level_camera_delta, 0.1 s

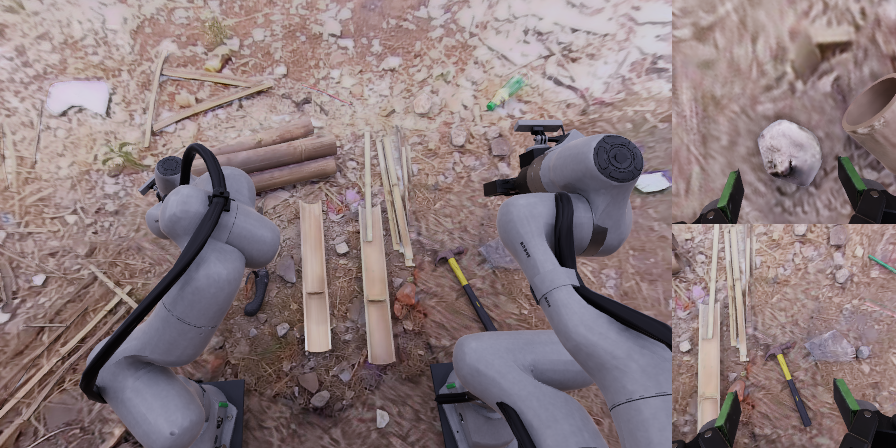R 370 732 532, -2 88 48, 100 -2 8, 88. L -522 1143 717, -25 96 11, 45 1 89, 88. Camera 1194, -1 85 52, 100 1 0

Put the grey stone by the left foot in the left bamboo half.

L499525503501499500500
